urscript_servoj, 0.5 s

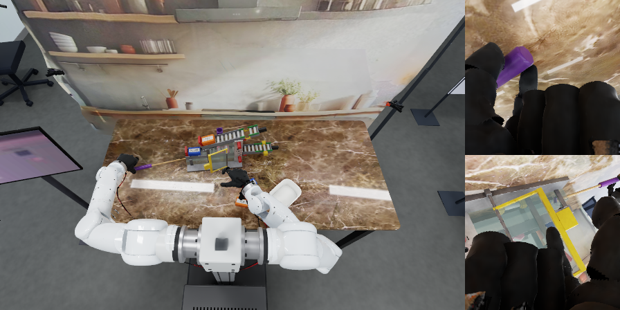R joints -87 -55 44 -108 -35 11 -6, 387 19 135, 2 94 -34, -100 4 4, 47, tips -4 -111 212, 8 -175 198, -24 -127 100, -12 -128 91, 9 -120 81. L joints 72 -33 -60 -57 53 -18 -1, 489 528 40, 3 -15 -99, 97 23 -1, 22, tips -27 121 204, -8 141 185, -28 125 101, -16 123 93, 2 118 87. Camera -164 -33 1264, 53 1 -85, 3 -100 0
servoj([-1.5160, -0.9644, 0.7731, -1.8781, -0.6059, 0.1910, -0.1100]) # right
rq_move(131) # right
set_thumb([-0.004, -0.111, 0.212]) # right
set_index([0.008, -0.175, 0.198]) # right
set_middle([-0.024, -0.127, 0.100]) # right
set_ring([-0.012, -0.128, 0.091]) # right
set_little([0.009, -0.120, 0.081]) # right
servoj([1.2510, -0.5681, -1.0544, -1.0021, 0.9169, -0.3228, -0.0107]) # left
rq_move(198) # left
set_thumb([-0.027, 0.121, 0.204]) # left
set_index([-0.008, 0.141, 0.185]) # left
set_middle([-0.028, 0.125, 0.101]) # left
set_ring([-0.016, 0.123, 0.093]) # left
set_little([0.002, 0.118, 0.087]) # left

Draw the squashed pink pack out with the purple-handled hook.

rq_move(124) # right
set_index([0.008, -0.174, 0.198]) # right
servoj([1.1475, -0.6618, -1.0035, -1.0172, 0.9844, -0.3298, -0.0667]) # left
rq_move(255) # left
set_thumb([-0.027, 0.122, 0.204]) # left
set_index([-0.008, 0.142, 0.185]) # left
set_little([0.002, 0.118, 0.086]) # left
